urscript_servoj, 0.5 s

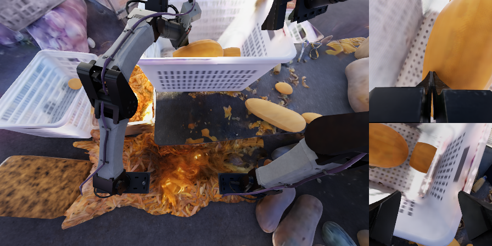R joints -10 111 127 -57 -21 -24, 496 -284 319, 76 23 -61, 36 -93 9, 87. L joints -17 145 141 -34 33 39, 600 -6 163, 48 -71 -51, -88 -42 -24, 0. Camera 74 1 564, 32 0 -95, 1 -100 0
servoj([-0.1692, 1.9414, 2.2213, -0.9878, -0.3648, -0.4110]) # right
rq_move(0) # right
servoj([-0.2883, 2.5287, 2.4660, -0.5948, 0.5798, 0.6818]) # left
rq_move(255) # left

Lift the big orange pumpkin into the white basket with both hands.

servoj([-0.1684, 1.9424, 2.2148, -0.9816, -0.3639, -0.4129]) # right
rq_move(2) # right
servoj([-0.2708, 2.5212, 2.4655, -0.8864, 0.8091, 0.3423]) # left
